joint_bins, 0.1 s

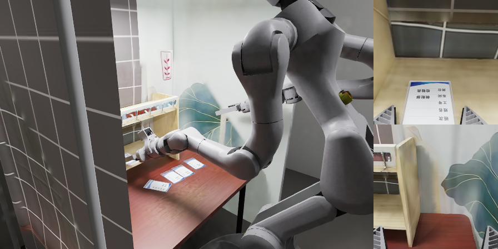R joints -128 4 8 -162 5 -17 6, 329 -267 312, 92 -2 -40, -3 -100 -1, 119. L joints 60 -4 11 -104 3 34 6, 615 109 121, 86 -8 -50, -9 -100 0, 78. Camera -203 809 668, 54 -77 -34, -82 -58 0

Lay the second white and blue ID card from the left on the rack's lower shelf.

128 128 128 128 128 128 128 252 133 129 129 121 128 130 128 167
